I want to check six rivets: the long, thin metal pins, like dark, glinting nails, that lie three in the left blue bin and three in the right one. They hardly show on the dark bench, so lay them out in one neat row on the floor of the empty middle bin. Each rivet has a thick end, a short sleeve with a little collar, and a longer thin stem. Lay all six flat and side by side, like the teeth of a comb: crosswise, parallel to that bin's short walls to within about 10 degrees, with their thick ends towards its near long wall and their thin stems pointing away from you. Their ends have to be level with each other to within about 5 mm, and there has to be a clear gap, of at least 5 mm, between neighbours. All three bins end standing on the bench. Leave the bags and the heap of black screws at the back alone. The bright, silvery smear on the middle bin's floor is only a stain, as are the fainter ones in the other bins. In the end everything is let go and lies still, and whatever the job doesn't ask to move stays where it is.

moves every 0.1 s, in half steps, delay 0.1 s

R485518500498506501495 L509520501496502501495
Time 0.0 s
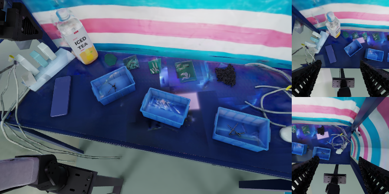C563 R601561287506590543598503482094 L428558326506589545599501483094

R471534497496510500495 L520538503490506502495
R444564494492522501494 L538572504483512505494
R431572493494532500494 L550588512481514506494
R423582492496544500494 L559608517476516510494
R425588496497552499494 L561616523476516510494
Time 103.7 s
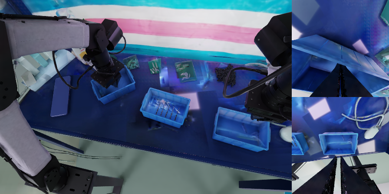C563 R561604285499600498593500463011 L458634332499600495563505578003

L499508496
L499508496498500501507
L499508496
L499508496
L499508496
L499508496
L499508496
L499508496
L504498490
L511486485
L513460484
L511436485
L517392478499510503500
L527352476502518499500
L551350460504550499500
L563368436504576499500
L575414412499596503500
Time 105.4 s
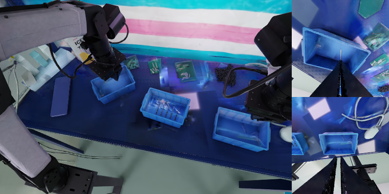C563 R561604285499600498593500463011 L464621331499600496572504569003

L578448404497606503500
L579462412498608501500
L579466417502608499500
L580482425502608499500
L580496431501610497500
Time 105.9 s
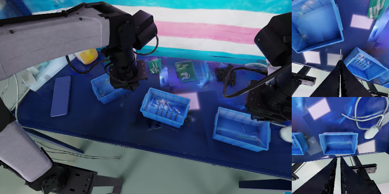C563 R561604285499600498593500463011 L481617317495600495599506511003

L566512454501586497500
L553526477501562497500
L536520492503536497500
L525504498505520496500
L519490499504512494500
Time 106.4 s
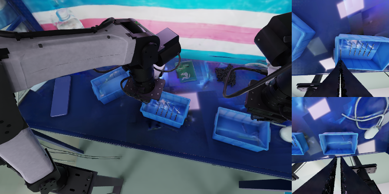C563 R561604285499600498593500463011 L491622311492600496594506467003

L516488496505508496500
L514488497503506497500
L513488495503506497500
L513488495503504497500
L513488495
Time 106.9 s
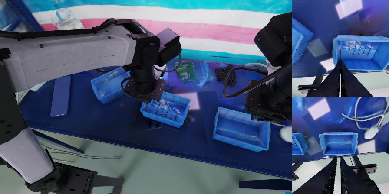C563 R561604285499600498593500463011 L492622311493600497593505465003

L513488495
L513486495
L511488496
L511488496
L510488498
L510488498
L508488499
L508488499
L510488498
L510488498
L510488498
L508488499
L510488498
L508488499
L508488499
L507488501
L507488501
L509508496
L512526493503504497500
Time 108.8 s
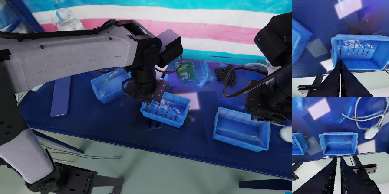C563 R561604285499600498593500463011 L493622310493600497593505464003

L512530491
L512532493
L514530498
L512528497
L510520498
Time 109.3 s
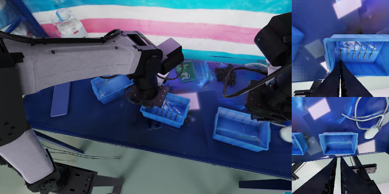C563 R561604285499600498593500463011 L494628309494600498592505462003

L510516498
L508516499
L506518498
L504516499
L504512499
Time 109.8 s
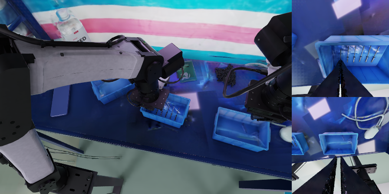C563 R561604285499600498593500463011 L494632309494600498592504462003

L504510499
L504510499
L504510499
L504506499
L501504497
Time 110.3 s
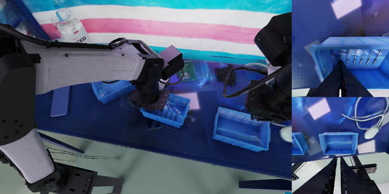C563 R561604285499600498593500463011 L495633309495600498592504462003

L501502497
L501502497
hold
hold
hold
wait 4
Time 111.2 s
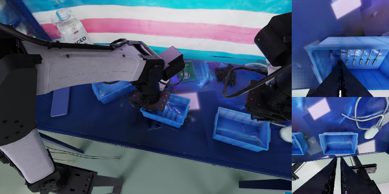C563 R561604285499600498593500463011 L495634309495600498592504462003

hold
L500500500501500502514
L500500500500500500508
hold
hold
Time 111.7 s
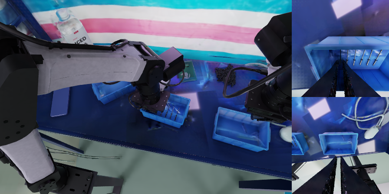C563 R561604285499600498593500463011 L495634308495600498592504462012

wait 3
L498478501
L498456501
L505416491
L513378484
L528362463
L534362441
